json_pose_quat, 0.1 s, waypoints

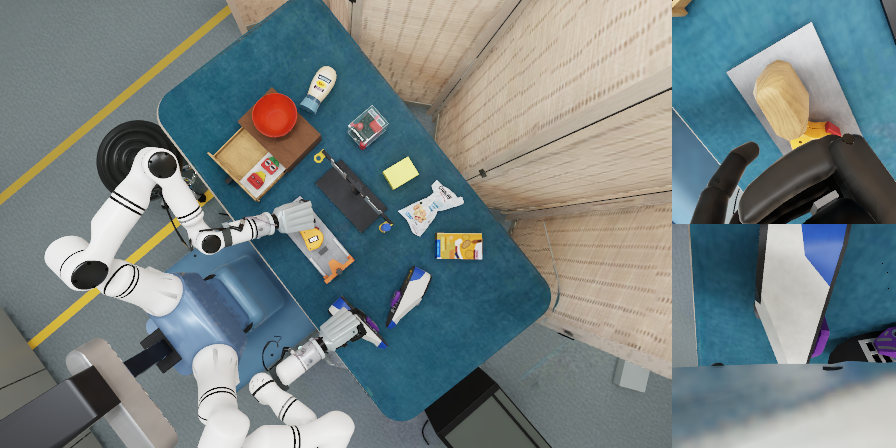R 302 -302 128, 8 -37 -92, 97 25 -1, 89, tips -32 50 140, -35 154 137, -29 80 72, -46 83 66, -64 89 60. L 375 66 115, -19 -11 -98, 87 -47 -12, 39, tips 35 74 136, 39 129 134, 32 81 71, 49 85 65, 65 90 57. Camera 438 -59 1235, 2 3 -100, 78 -63 -1
{"right": {"position": [0.302, -0.302, 0.128], "rotation": [0.149, 0.599, 0.777, -0.125], "gripper": 0.089, "thumb": [-0.032, 0.050, 0.140], "index": [-0.035, 0.154, 0.137], "middle": [-0.029, 0.080, 0.072], "ring": [-0.046, 0.083, 0.066], "little": [-0.064, 0.089, 0.060]}, "left": {"position": [0.375, 0.066, 0.115], "rotation": [0.001, -0.850, -0.515, 0.111], "gripper": 0.039, "thumb": [0.035, 0.074, 0.136], "index": [0.039, 0.129, 0.134], "middle": [0.032, 0.081, 0.071], "ring": [0.049, 0.085, 0.065], "little": [0.065, 0.090, 0.057]}}

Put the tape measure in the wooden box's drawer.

{"right": {"rotation": [0.151, 0.600, 0.776, -0.127], "gripper": 0.096, "thumb": [-0.032, 0.051, 0.140]}, "left": {"position": [0.376, 0.039, 0.100], "rotation": [-0.014, -0.825, -0.547, 0.140], "gripper": 0.084, "thumb": [0.036, 0.058, 0.139], "index": [0.039, 0.146, 0.136]}}
